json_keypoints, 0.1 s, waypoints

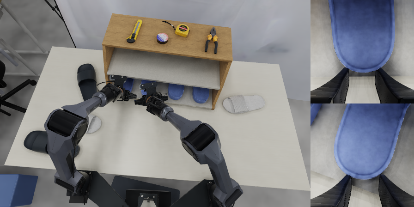R 426 36 33, 56 15 -82, 25 -97 -1, 33. L 429 179 35, 42 -2 -91, -5 -100 -1, 32. Camera 2 -4 893, 42 1 -91, 8 -100 3
{"right": {"points": [359.7, 18.8, 131.0, 419.9, 61.9, 32.8, 432.9, 10.5, 32.5]}, "left": {"points": [379.2, 180.7, 144.1, 428.1, 152.5, 34.9, 430.8, 204.9, 35.2]}}

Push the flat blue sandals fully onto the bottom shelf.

{"right": {"points": [321.7, 5.9, 151.7, 380.5, 50.2, 52.8, 394.2, -4.5, 52.6]}, "left": {"points": [336.6, 197.3, 153.5, 386.4, 167.1, 44.9, 389.4, 223.4, 45.3]}}
